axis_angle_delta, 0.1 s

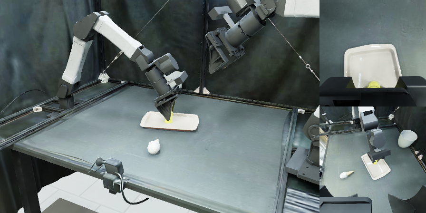R 49 -164 261, 12 73 -67, 99 -16 0, 74. L 104 44 27, 13 -54 -83, -97 -23 0, 29. Camera -835 -453 495, 81 46 -37, 50 -87 0

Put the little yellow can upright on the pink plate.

right position: 0.0 0.0 0.0
left position: 0.1 0.0 0.0; gripper: 6.8
